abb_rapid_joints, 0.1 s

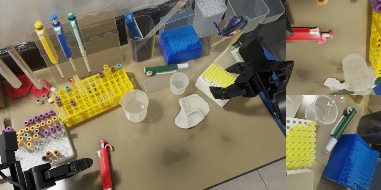R joints 6 -31 -13 -117 1 61 47, 455 -367 80, 58 28 -76, 44 -90 1, 86. L joints -29 66 -52 -107 120 45 7, 334 100 89, 10 -77 -63, -11 -64 76, 41. Camera 150 2 832, 40 -15 -90, -35 -94 0
T_ROB_R: MoveAbsJ [5.6,-31.0,-12.9,-116.7,1.1,60.7,47.5], vmax, fine, tool0;
T_ROB_R: g_MoveTo 85.8;
T_ROB_L: MoveAbsJ [-29.0,65.6,-51.9,-106.9,119.6,45.3,7.2], vmax, fine, tool0;
T_ROB_L: g_MoveTo 41.3;

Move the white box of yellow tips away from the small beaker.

T_ROB_R: MoveAbsJ [12.8,-30.9,-16.7,-121.1,0.6,58.7,49.1], vmax, fine, tool0;
T_ROB_R: g_MoveTo 69.3;
T_ROB_L: g_MoveTo 41.4;
